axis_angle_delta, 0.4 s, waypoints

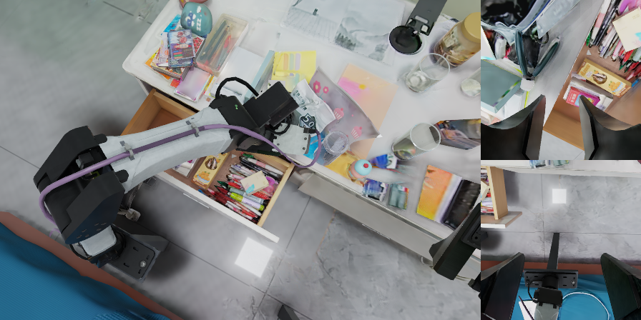R 275 -302 568, 45 2 -89, 2 -100 -1, 87. L 387 91 326, 36 -14 -92, -90 -31 -30, 39. Camera 153 -3 1028, 22 12 -97, 47 -88 0

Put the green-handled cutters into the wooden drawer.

right position: 0.0 0.0 0.0; rotation: 0.78 -0.14 0.61 0.1
left position: 2.4 1.9 0.9; rotation: 0.60 -0.33 -0.73 12.7; gripper: 3.8
